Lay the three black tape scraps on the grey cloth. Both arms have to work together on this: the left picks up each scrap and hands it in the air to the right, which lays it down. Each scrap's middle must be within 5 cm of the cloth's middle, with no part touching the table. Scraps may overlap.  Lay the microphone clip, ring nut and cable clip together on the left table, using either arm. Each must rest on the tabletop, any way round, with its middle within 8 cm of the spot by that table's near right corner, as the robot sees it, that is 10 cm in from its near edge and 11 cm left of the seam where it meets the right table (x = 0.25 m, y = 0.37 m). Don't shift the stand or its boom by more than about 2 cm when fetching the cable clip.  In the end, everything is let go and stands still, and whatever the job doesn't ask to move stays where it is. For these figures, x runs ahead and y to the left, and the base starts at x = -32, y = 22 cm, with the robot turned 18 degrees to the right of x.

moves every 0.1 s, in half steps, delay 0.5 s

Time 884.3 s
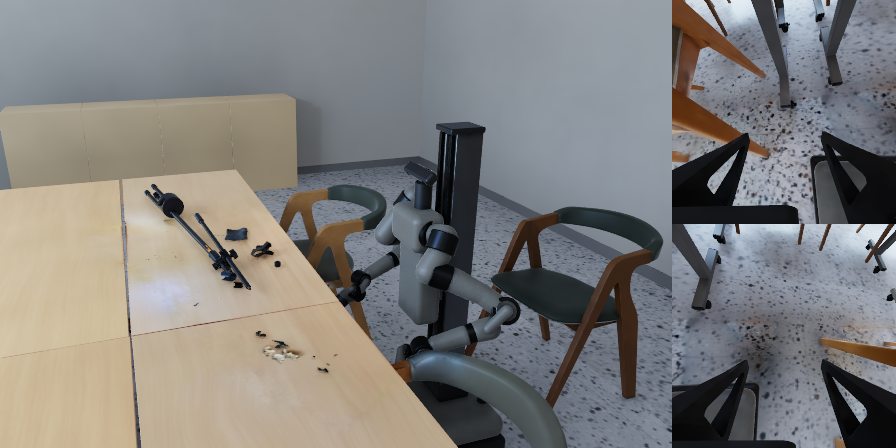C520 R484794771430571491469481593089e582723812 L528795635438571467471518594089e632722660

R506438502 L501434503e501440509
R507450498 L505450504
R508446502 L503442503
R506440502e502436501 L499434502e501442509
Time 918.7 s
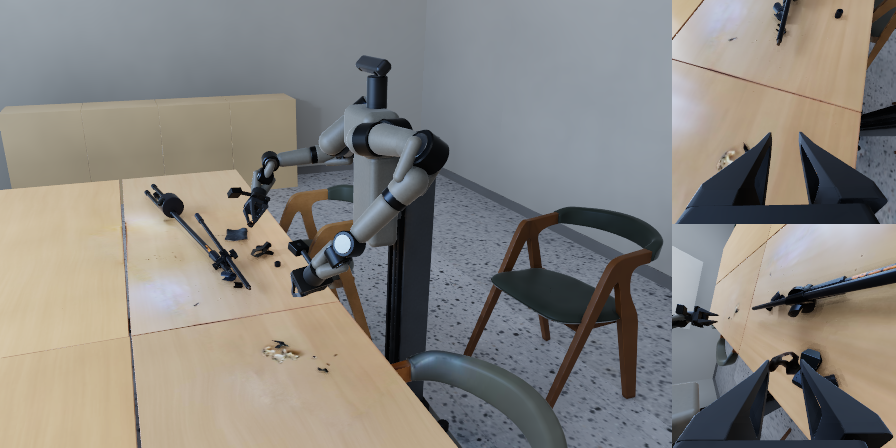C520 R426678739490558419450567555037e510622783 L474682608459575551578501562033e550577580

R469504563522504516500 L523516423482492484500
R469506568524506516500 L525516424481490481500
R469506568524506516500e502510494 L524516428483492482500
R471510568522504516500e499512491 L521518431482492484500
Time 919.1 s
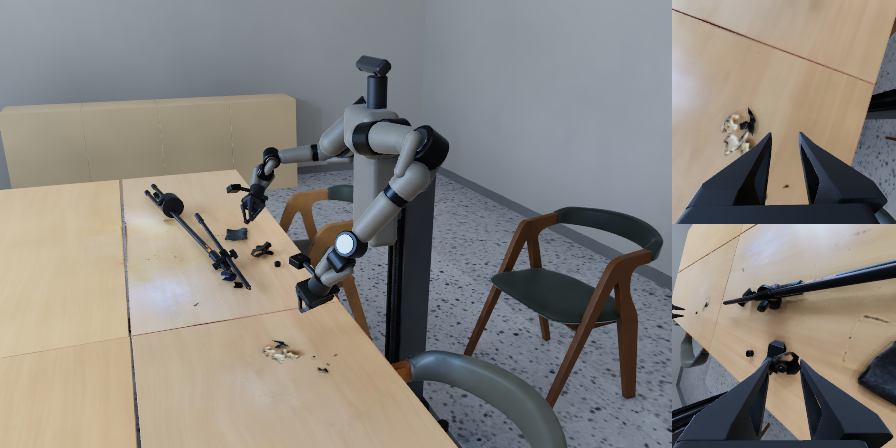C520 R421682753481570431446551567037e511621784 L480687595466585540575498567033e550575580

R469510563520506515500 L521520431482492484500
R471520556519506513500 L523522436485492482500
R470524551517504512500 L524524440484492484500
R480516534510502509500 L516518465489494490500
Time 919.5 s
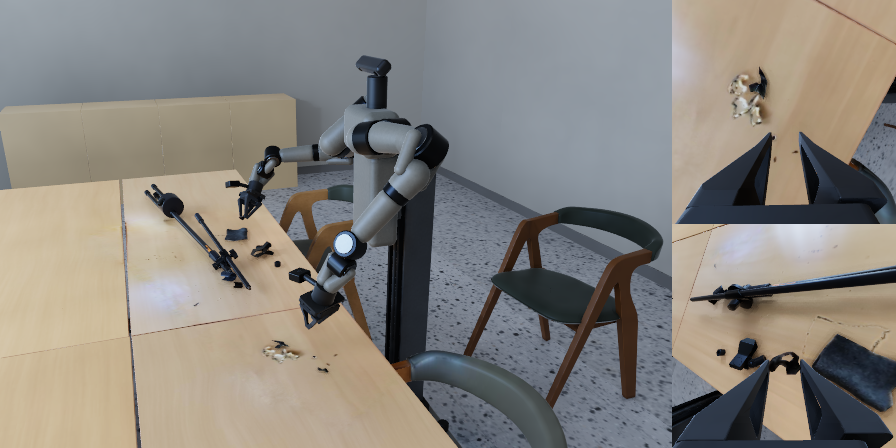C520 R415683764471576442444536574037e512622783 L484690582474592529570498571033e550574580

R482510528510502508500 L510512482494496492500
R481512525510502508500 L506508481496498494500
R483514526508502507500e490510491 L508506477496498494500
R484510522506502506500e492510491 L509506484496498494500
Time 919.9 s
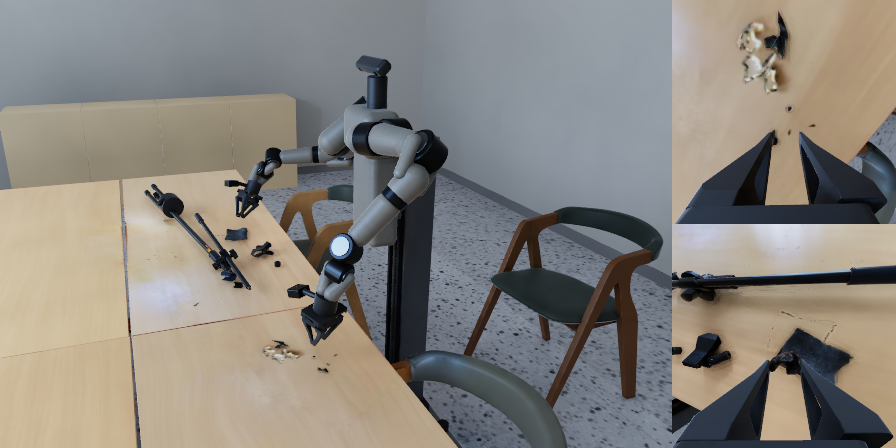C520 R409687779461582457443515581037e511623782 L489695566485598514565500576033e550578579

R487504513503502505500 L506504489
R491504508503502503500 L503502492
R490504511505502504500 L504500493
R490504511 L504500495
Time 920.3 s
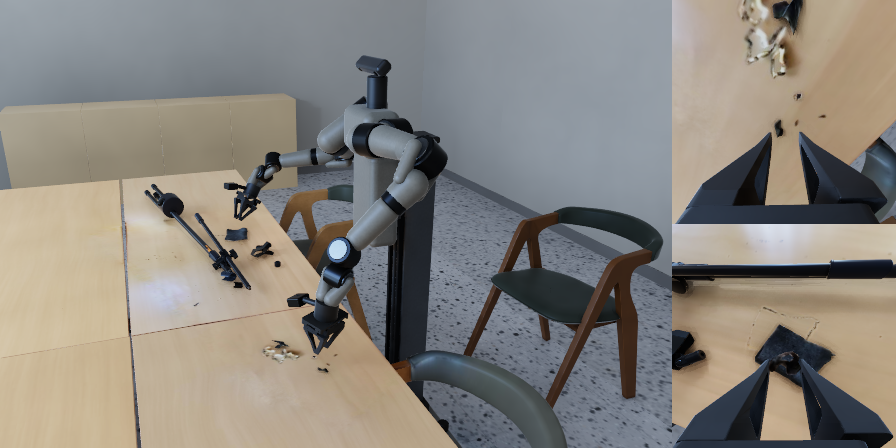C520 R406691785457583464444507582037e509624782 L490697561489599509564500577033e550581579

R491504514503502503500 L504500495
R489504513504502506500 L504500495
R494502506 L504500495
L501498496
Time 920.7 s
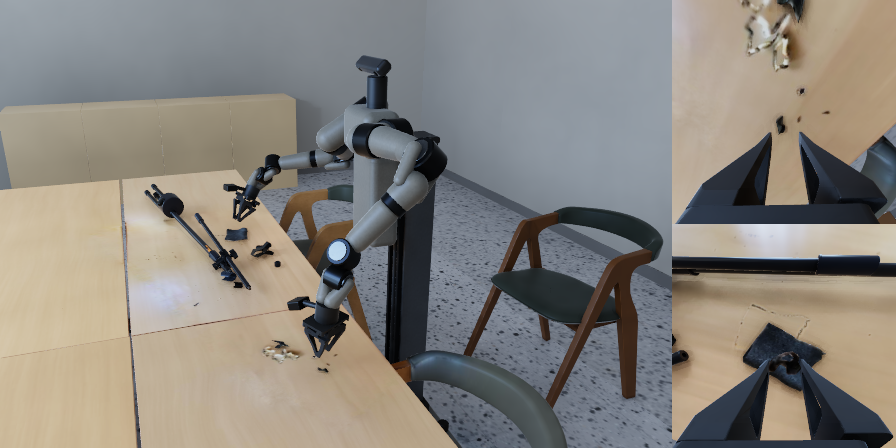C520 R404693787455583467444503583037e508625781 L491698560490599508563500577033e550582579

L501498498
R497496501
R497496501
hold
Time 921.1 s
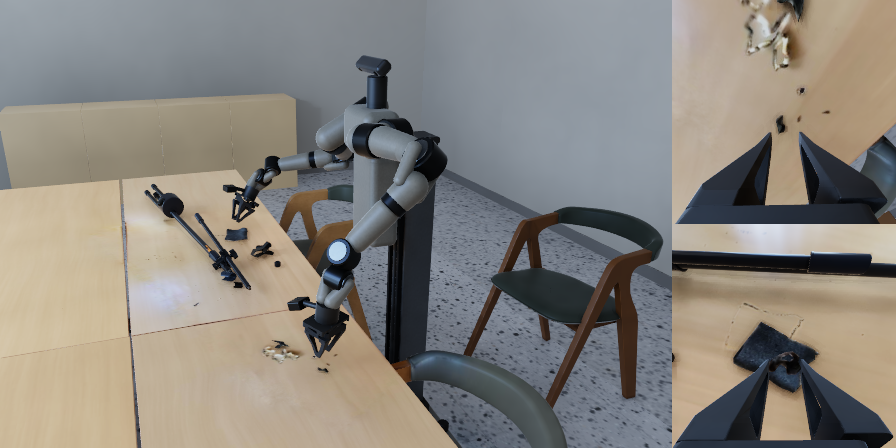C520 R403694790453582469445500583037e507625780 L491698560490599508563500578033e550582579

R494508500500500500506 L499514496
R489516501 L498528493
R489518501 L499538496
R487510502 L502536501
R489506501 L500524500
R494508500 L500516500
R497514501 L498514499
